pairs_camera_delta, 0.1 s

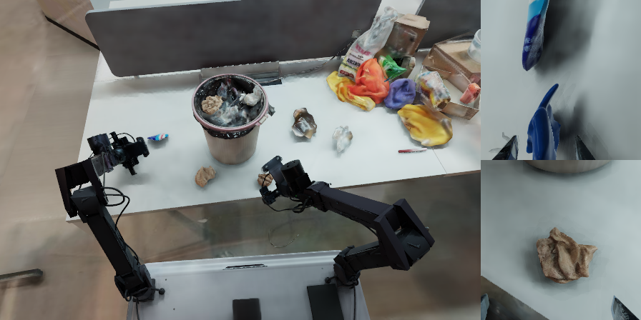R 111 82 1000, -39 -4 92, 81 -50 32, 82. L -414 -42 1129, 19 -26 95, 39 90 17, 37. Camera 957, -1 -54 -84

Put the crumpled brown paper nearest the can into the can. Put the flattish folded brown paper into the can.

R: position x=+1 y=-5 z=-1 rotation rx=+1.0 ry=+0.5 rz=+0.7 grip=+1 | L: position x=-2 y=+6 z=-38 rotation rx=-0.2 ry=+0.1 rz=-0.6 grip=+1
